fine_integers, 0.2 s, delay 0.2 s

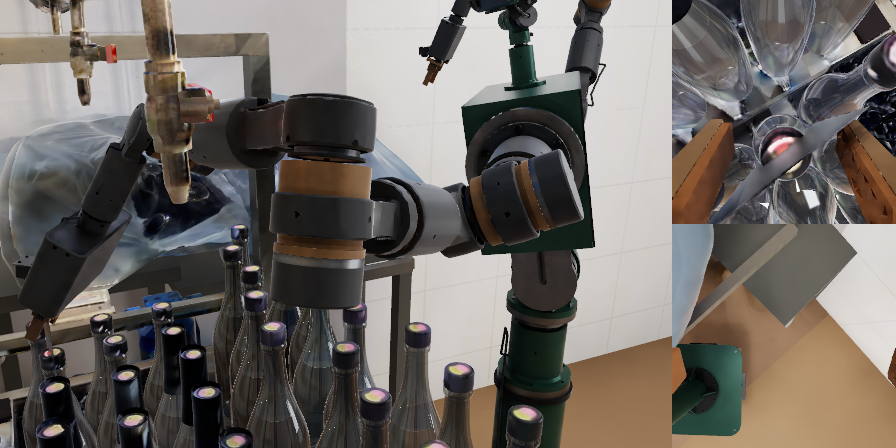R 326 -493 449, 37 3 -93, 2 -100 -2, 72. L 562 604 253, 50 13 -85, 27 -96 2, 36. Base. Head 34 40. Camera -1 1135 606, 32 -89 -31, -94 -34 0
32625,-49256,44874,-30615,-248,-5914,7191,56201,60387,25305,-29418,-4124,-8274,3644,0,0,0,5976,6982

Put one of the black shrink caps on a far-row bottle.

32636,-49257,44859,-30617,-247,-5899,7191,56271,60364,23764,-29424,-4126,-8279,3083,-2,-5,0,5964,6990
